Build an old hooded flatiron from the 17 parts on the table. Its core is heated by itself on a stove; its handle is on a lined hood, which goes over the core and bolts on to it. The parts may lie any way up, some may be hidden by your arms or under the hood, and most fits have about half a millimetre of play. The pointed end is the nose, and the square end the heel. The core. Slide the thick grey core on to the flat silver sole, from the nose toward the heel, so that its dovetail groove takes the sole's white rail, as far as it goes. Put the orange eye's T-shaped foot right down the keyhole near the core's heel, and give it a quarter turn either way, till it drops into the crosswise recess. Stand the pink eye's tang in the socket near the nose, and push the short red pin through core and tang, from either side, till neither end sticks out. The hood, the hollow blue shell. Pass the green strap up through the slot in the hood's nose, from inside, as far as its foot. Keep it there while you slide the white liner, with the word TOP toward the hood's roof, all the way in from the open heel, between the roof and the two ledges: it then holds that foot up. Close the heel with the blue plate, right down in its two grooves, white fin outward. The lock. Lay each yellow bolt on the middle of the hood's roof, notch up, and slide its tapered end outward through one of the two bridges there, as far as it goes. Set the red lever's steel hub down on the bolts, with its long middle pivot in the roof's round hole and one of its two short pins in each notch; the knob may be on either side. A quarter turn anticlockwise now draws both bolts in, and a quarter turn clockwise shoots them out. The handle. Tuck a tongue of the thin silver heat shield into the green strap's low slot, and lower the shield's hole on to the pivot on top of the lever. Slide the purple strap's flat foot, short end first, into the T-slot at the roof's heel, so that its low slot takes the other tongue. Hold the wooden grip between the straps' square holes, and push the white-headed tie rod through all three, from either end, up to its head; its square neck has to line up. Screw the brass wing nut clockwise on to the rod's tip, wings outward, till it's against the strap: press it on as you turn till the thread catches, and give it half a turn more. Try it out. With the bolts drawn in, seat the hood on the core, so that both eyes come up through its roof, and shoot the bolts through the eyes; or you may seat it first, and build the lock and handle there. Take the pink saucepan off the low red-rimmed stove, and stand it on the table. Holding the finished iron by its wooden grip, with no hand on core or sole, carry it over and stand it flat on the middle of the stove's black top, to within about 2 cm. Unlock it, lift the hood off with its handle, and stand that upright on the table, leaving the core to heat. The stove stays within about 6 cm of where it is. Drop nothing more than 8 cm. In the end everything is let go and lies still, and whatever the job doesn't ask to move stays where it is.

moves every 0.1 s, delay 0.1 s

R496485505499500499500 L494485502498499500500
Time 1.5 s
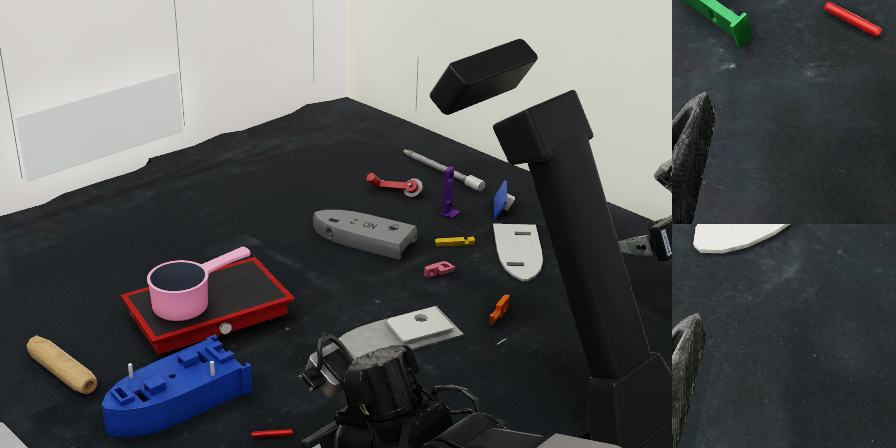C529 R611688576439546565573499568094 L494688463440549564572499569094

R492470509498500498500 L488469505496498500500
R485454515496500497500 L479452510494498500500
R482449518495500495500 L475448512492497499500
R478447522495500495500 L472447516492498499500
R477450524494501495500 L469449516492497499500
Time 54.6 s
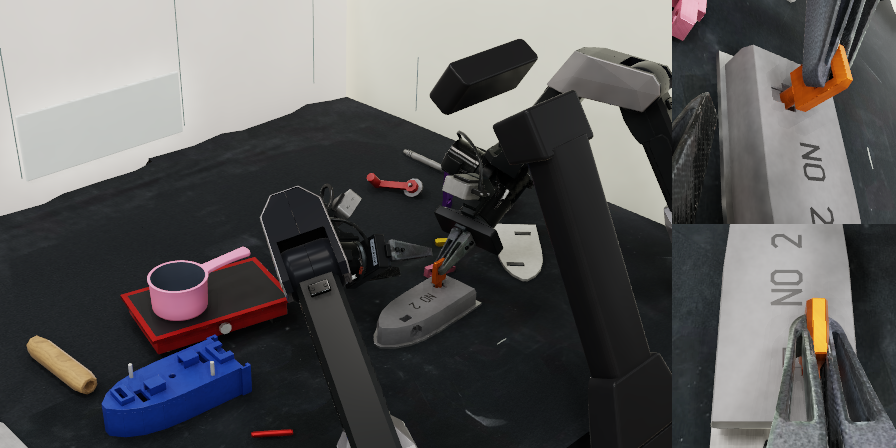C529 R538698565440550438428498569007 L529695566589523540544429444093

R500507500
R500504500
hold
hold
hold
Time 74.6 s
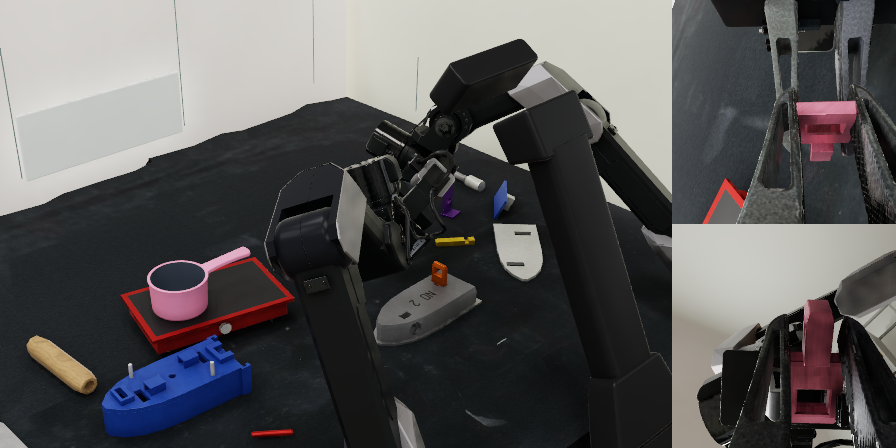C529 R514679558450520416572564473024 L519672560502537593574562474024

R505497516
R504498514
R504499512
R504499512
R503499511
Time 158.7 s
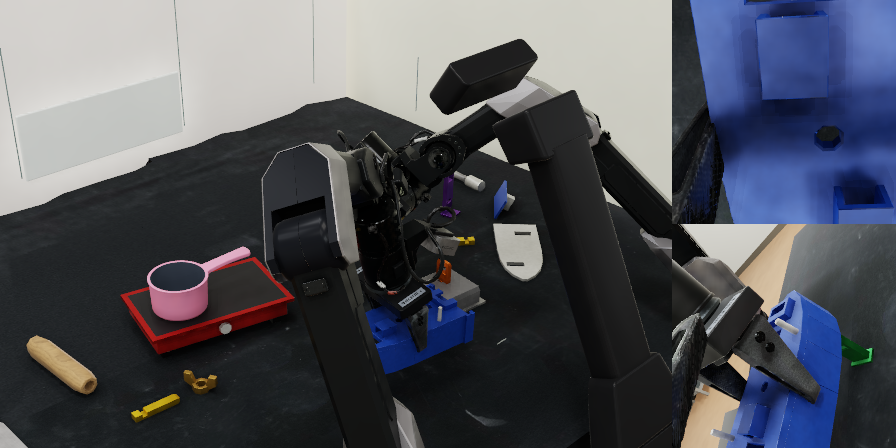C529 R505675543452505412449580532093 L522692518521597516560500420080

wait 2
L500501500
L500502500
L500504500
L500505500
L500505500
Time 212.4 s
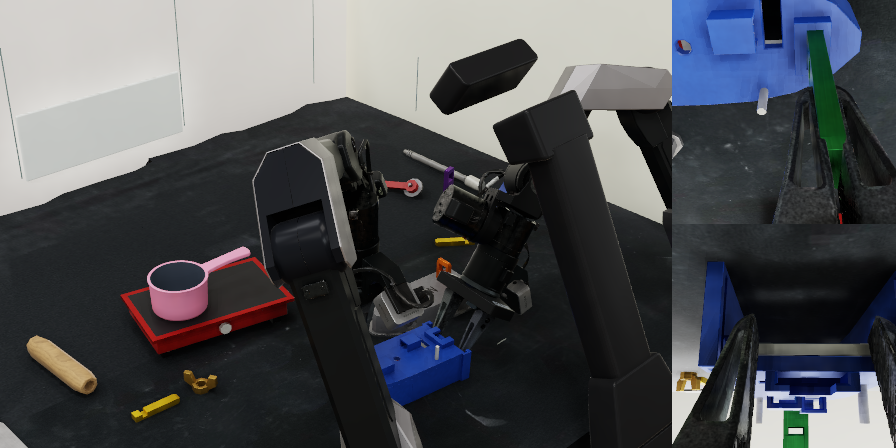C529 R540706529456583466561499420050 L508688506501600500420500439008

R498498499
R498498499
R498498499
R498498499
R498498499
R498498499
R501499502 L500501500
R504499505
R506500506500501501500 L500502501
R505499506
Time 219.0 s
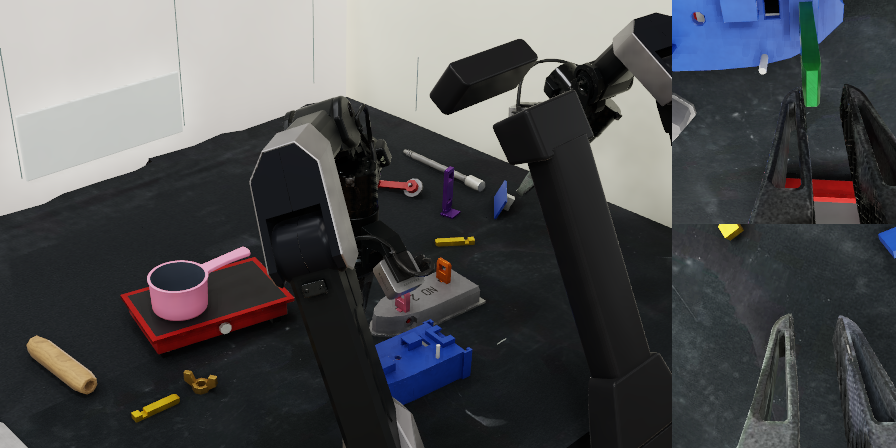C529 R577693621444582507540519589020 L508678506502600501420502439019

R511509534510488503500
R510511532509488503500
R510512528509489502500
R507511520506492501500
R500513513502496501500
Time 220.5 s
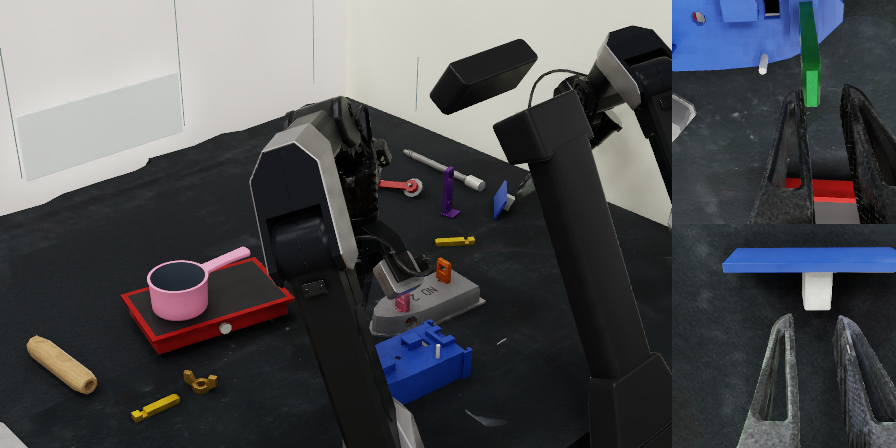C529 R580703640437577508512499599020 L508678506502600501420502439019

R498501501
R498501501
R498501501
R498501501
R498501500
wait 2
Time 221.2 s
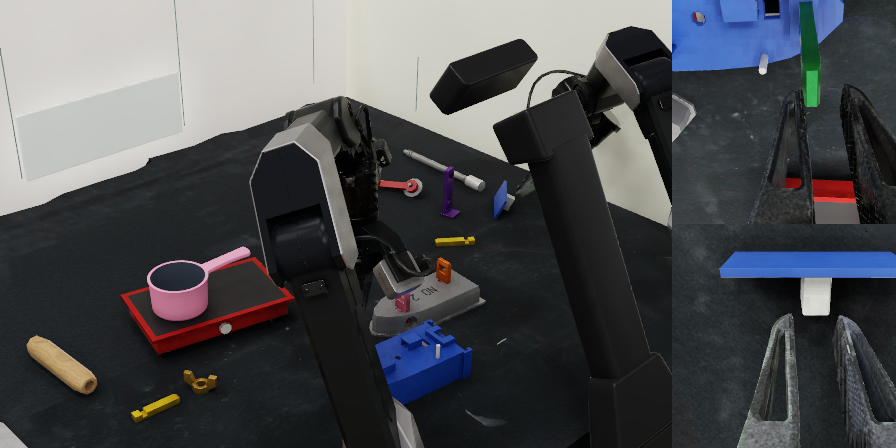C529 R579704640437577508512499599020 L508678506502600501420502439019

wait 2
R495506501
R491511502
R490514501500500501500
R494510500
R496508498
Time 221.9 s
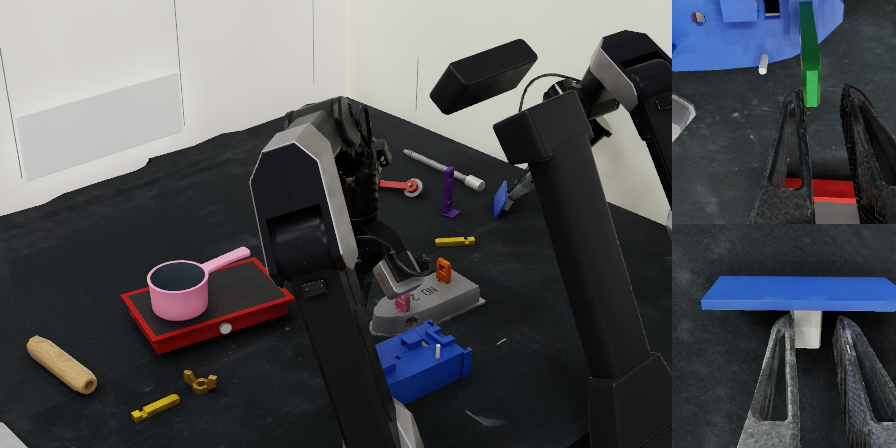C529 R576707641436576509511498599020 L508678506502600501420502439019

R496507499
R496508499
R496508499
R497507499
R497506498
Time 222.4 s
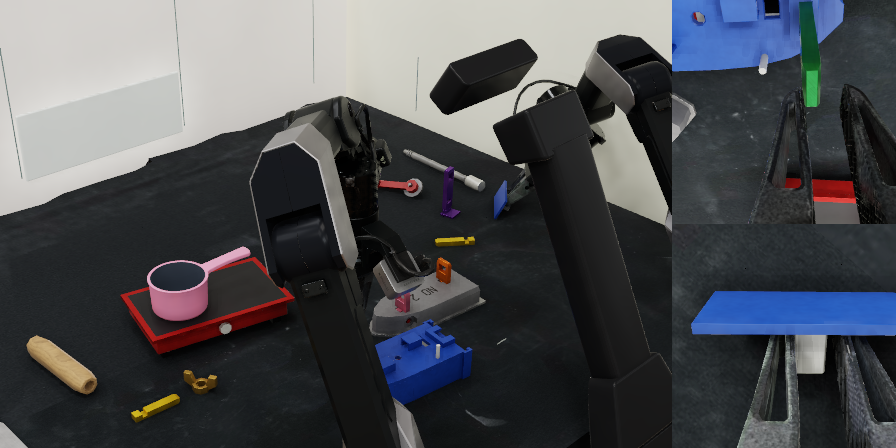C529 R574709642436576509512497599020 L508678506502600501420502439019

R498507499
R499505498499500500479
R500503498499500500479
R501502499499500500489
R501502499499500500489
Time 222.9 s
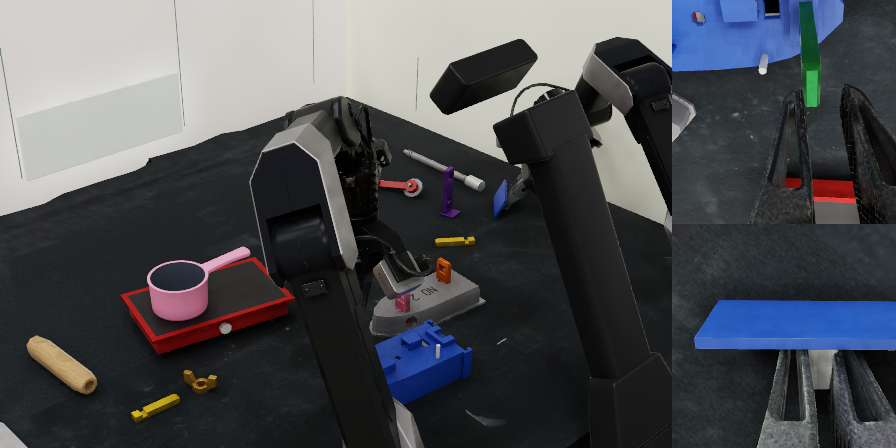C529 R572710642436576509511497599012 L508677506502600501420502439019

R501502499500500499489
R501502499
R501502499
R501502499
hold
R500485495
R499468491
R494464481501496499490
R489465476505493499490
R487471468504492498490
R490478476503494500490
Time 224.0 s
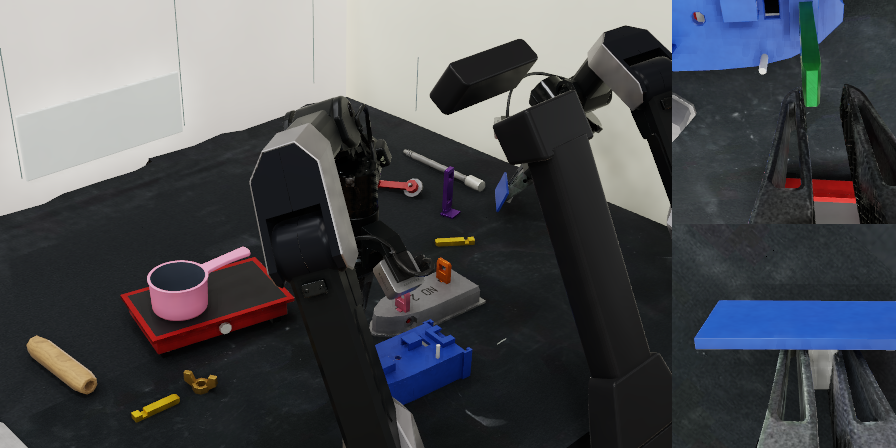C529 R571702633440580506507498600012 L508677506502600501420502439019

R491481475502494500490
R491483470502494498490
R488482463502492498490
R491483475503494500490
R492485475502495500490
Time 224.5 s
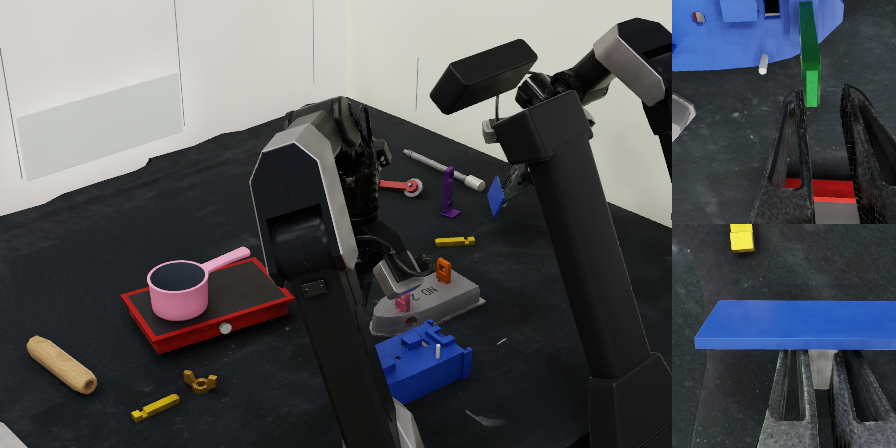C529 R566697618444583500496497600012 L508677506502600501420502439019

R491488470502494499490
R488487462501492499490
R491488475502495500490
R492488475502495500490
R491489469502494499490
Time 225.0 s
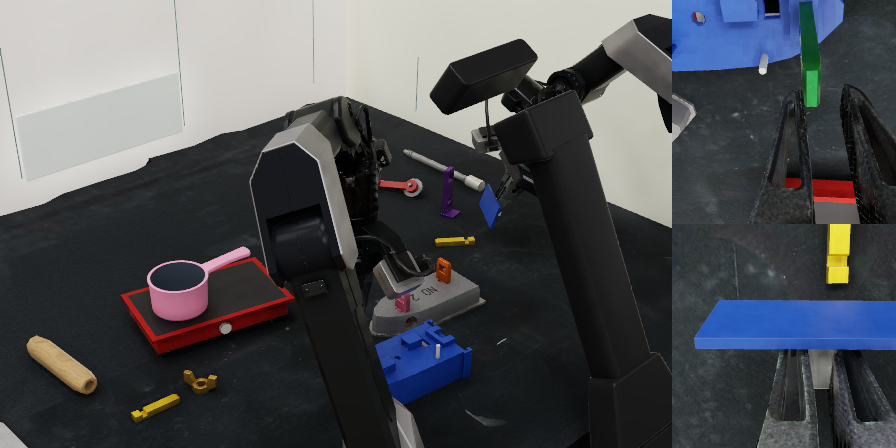C529 R563695605450586498488495599012 L508677506502600501420502439019

R488488462501492499490
R492489474501494500490
R492490475501494500490
R491490470501494499490
R489489461500492499490
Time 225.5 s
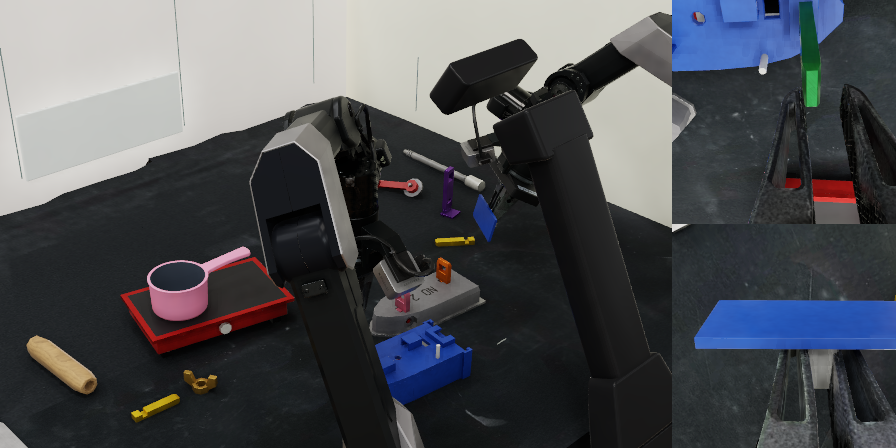C529 R559693592454589495478494597012 L508677506502600501420502439019

R492490474501495500490
R492491475500495500490
R491491470501494499490
R488490462500491499490
R490492475500494500490
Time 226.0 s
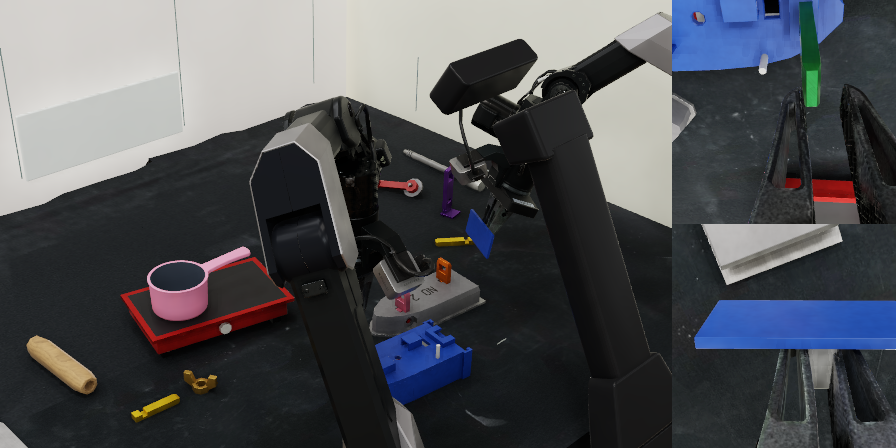C529 R555690574460591492467494594012 L508677506502600501420502439019

R490493476500495499490
R490493470500495498490
R487491462499492498490
R491494474500494499490
R490496474500494499490
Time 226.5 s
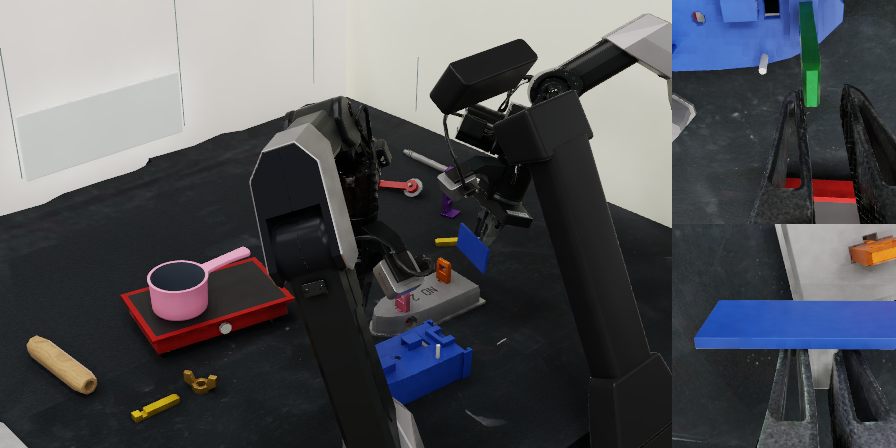C529 R551689562465593489459495591012 L508677506502600501420502439019

R490496469500494498490
R487495462499492497490
R490497474499495498490
R490500474500495498490
R490502469500494497490
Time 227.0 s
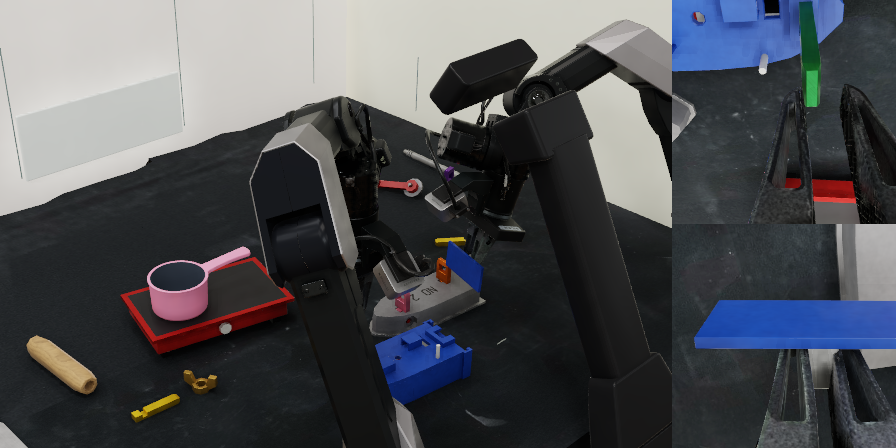C529 R547688549471595488450496587012 L508677506502600501420502439019

R488502464499493497490
R491504474500495498490
R493508481500497499490
R495511486500498499490
R495510489
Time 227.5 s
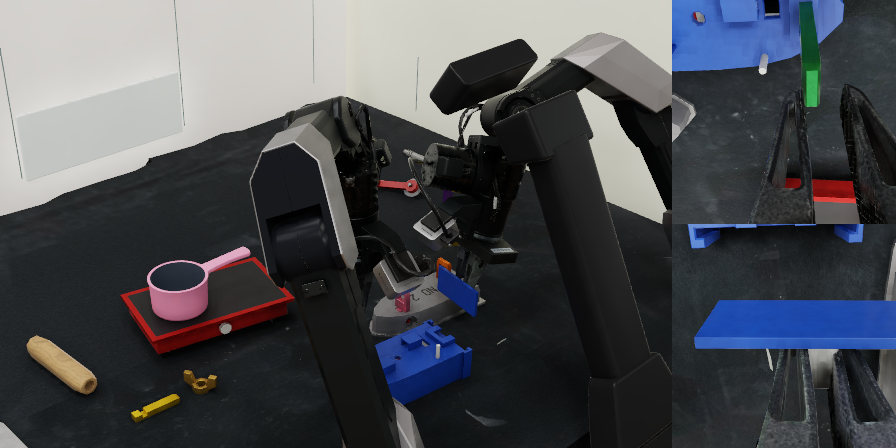C529 R543691536476596487443497582012 L508677506502600501420502439019

R496509490499498499490
R497507492
R496505494
R496504494
R497504494499499500490
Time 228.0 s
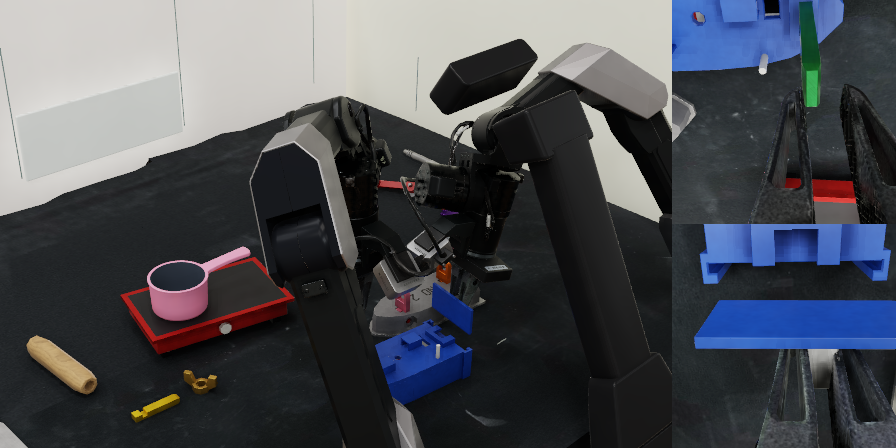C529 R542695533478597487442497581012 L508677506502600501420502439019

R498504494
R498503495
R498500497
R498498498
R498497499
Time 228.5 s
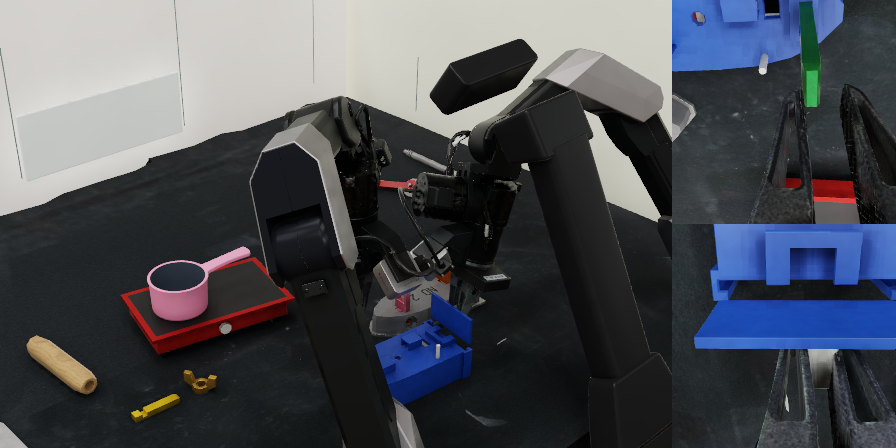C529 R542697532479597487441498581012 L508677506502600501420502439019

R498497499
R498497499
R498497499
R498498500
R499498500
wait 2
R498500500
R496501500499500500490
R496502499
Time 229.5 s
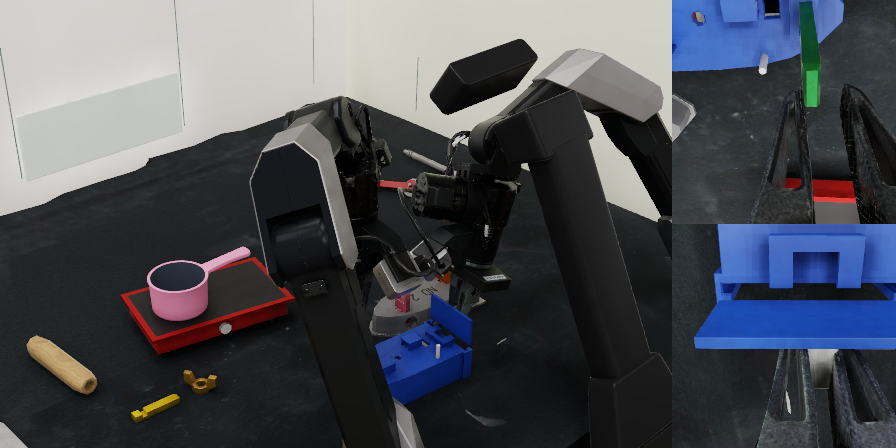C529 R541697531478597485441499580012 L508677506502600501420502439019

R498504499499500500490
R499504499
R499503501
R500503501
R500503501
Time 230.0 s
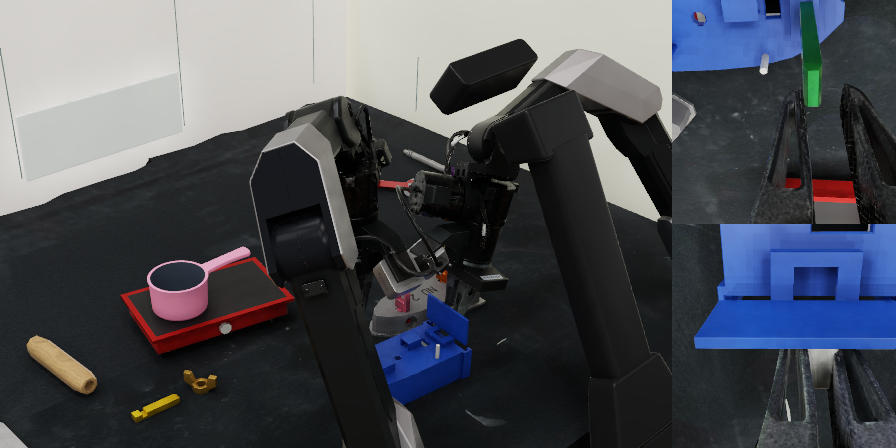C529 R540697530477596484441500580012 L508677506502600501420502439019

R500503501
R500503501
R500503501
R500503501
R501502501
R501501501
R502499500
R502497500
R502498501
R501499501
R501499501
R501499501
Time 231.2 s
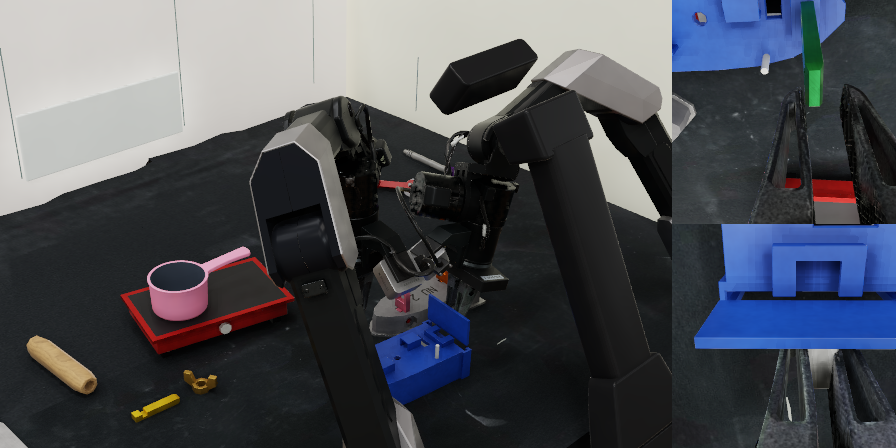C529 R541697530478596484440500580012 L508677506502600501420502439019

R501500500
R500500500
hold
hold
hold
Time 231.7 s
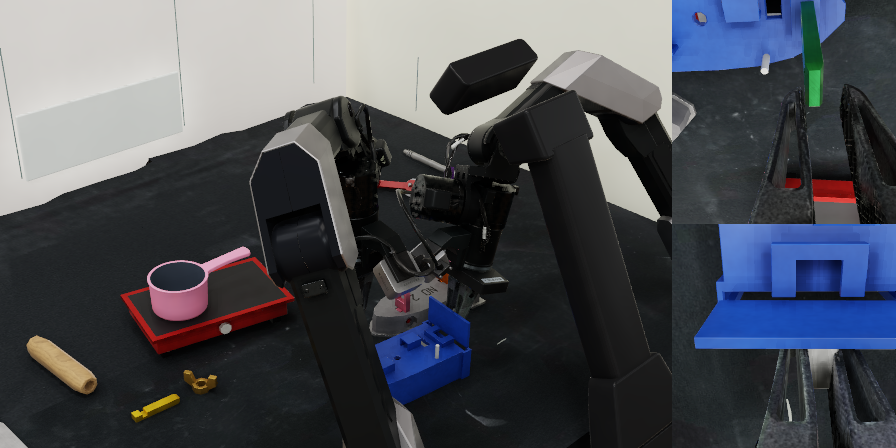C529 R541698531478596484441500580012 L508677506502600501420502439019

hold
hold
R500497499
R500496499
R499498499
R498500500
R498500500
R498500500
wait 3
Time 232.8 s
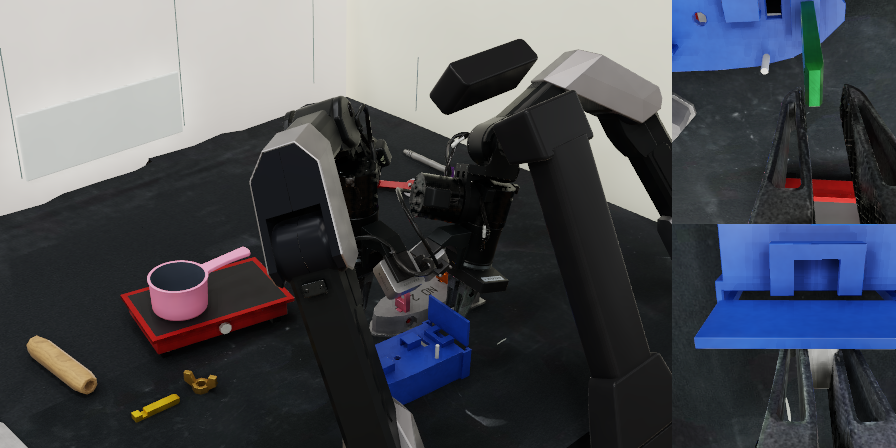C529 R541698531478596484441500581012 L508677506502600501420502439019

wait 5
R499500500
R499501499
R498501499
R499503500
R500504500
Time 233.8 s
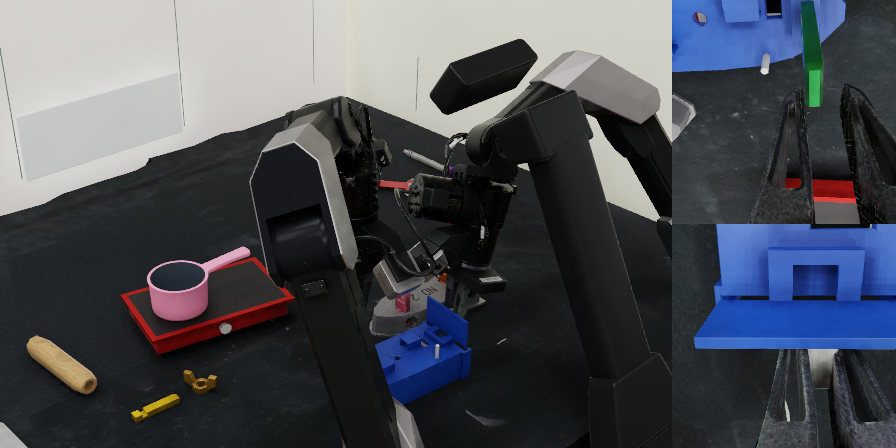C529 R540698530478596484440500580012 L508677506502600501420502439019

R500504500
R500504500
R500504500
R500504501
R500507501
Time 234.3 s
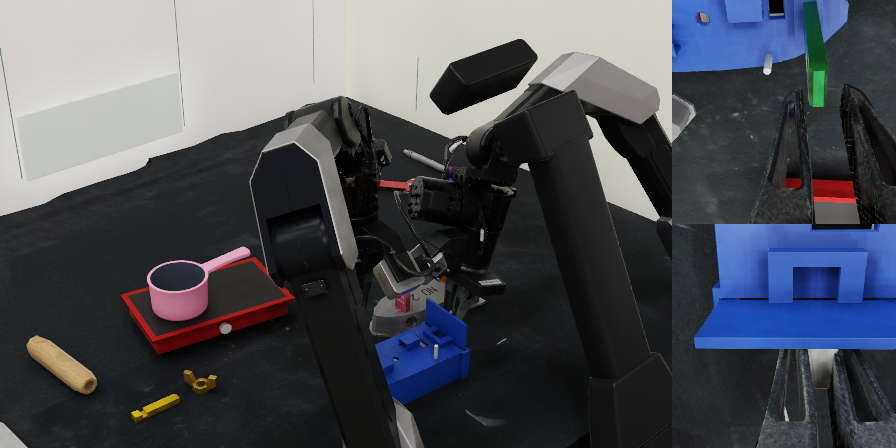C529 R540699530478596484440499580012 L508677506502600501420502439019

R501509500
R501508500
R501508500
R501508501
R501508501
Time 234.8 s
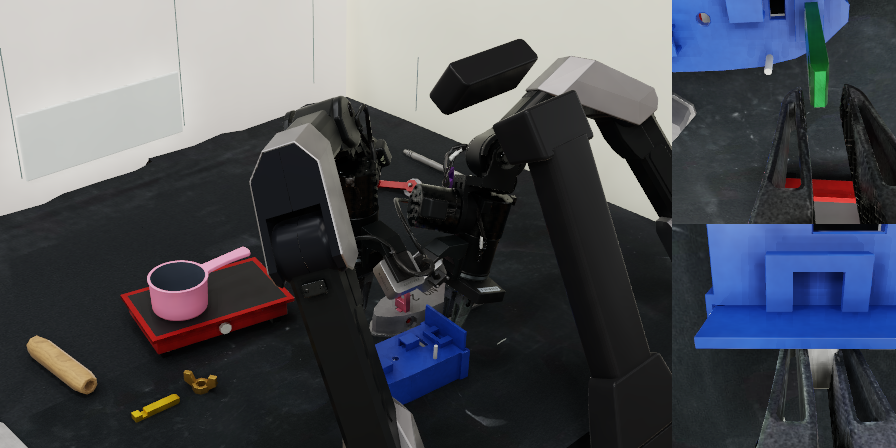C529 R540702530477596484440499580012 L508677506502600501420502439019

R501508501
R501509500
R501508500
R502508500
R501509501
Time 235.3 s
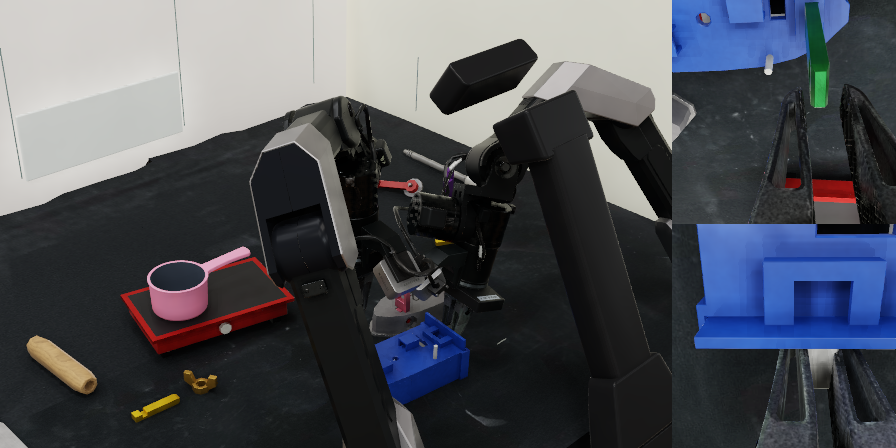C529 R540705530477596484441499580012 L508677506502600501420502439019

R501508501
R501508501
R501509500
R502508500
R502506500
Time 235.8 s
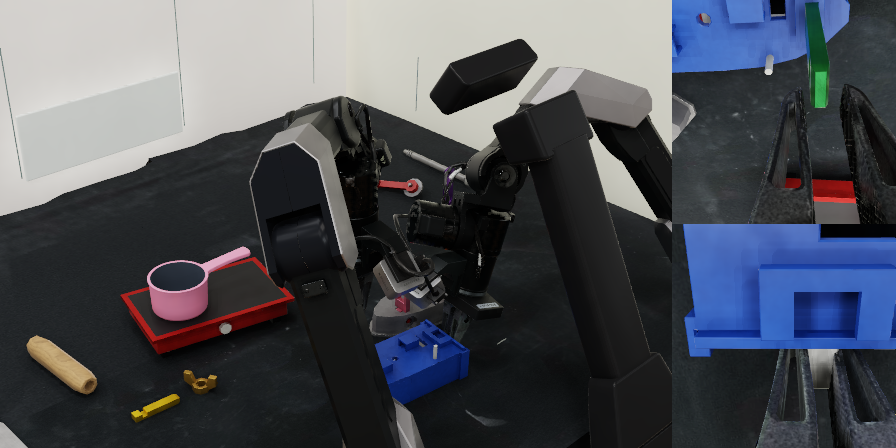C529 R540708530477596484441499580012 L508677506502600501420502439019

R501503501
R501502501
hold
hold
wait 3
R501501500500500499514
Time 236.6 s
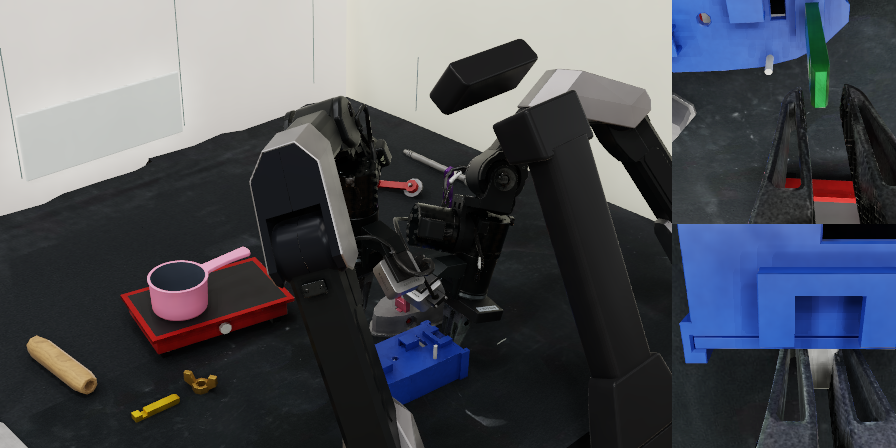C529 R540709530477596484441499580012 L508677506502600501420502439019

R501501500500500499512
R500500500500500500509
hold
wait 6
R502485502 L493495489
R504471504 L485491479
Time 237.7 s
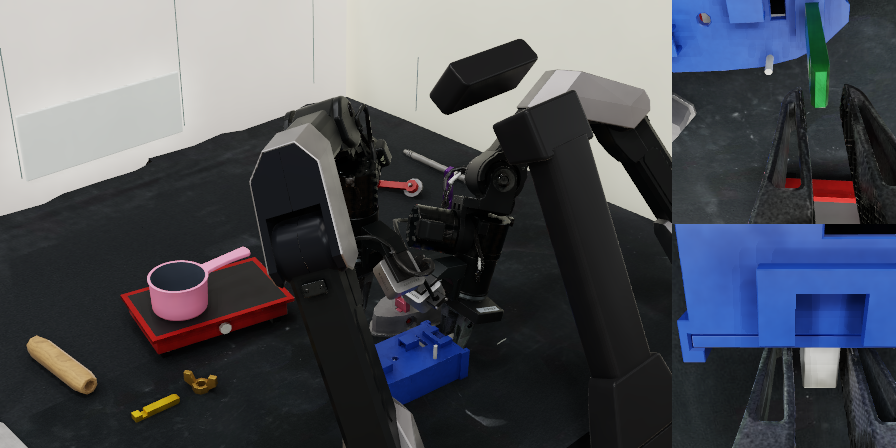C529 R541709531479597485440500580022 L508677506502600501420502440019

R495463498 L478487471
R485463491498500504500 L476486469
R483470487498500504500 L477488470
R478483483498500503540 L480499481
R474492478498499503540 L484510490
